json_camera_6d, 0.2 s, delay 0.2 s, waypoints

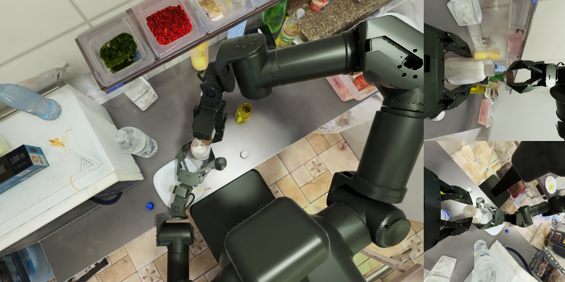R -17 -7 728, -10 55 83, -97 -25 5, 38. L -37 9 846, 33 -93 19, 94 32 -5, 74. Camera 1006, 0 -16 -99
{"right": {"position": [-0.017, -0.007, 0.728], "rotation": [-0.229, 0.795, -0.561, -0.968, -0.247, 0.045], "gripper": 0.038}, "left": {"position": [-0.037, 0.009, 0.846], "rotation": [0.014, -0.192, -0.981, 0.945, 0.325, -0.050], "gripper": 0.074}}

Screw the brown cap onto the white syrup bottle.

{"right": {"position": [-0.040, 0.007, 0.742], "rotation": [-0.233, 0.794, -0.561, -0.966, -0.255, 0.041], "gripper": 0.026}, "left": {"position": [-0.037, 0.009, 0.846], "rotation": [0.013, -0.190, -0.982, 0.945, 0.323, -0.050], "gripper": 0.062}}
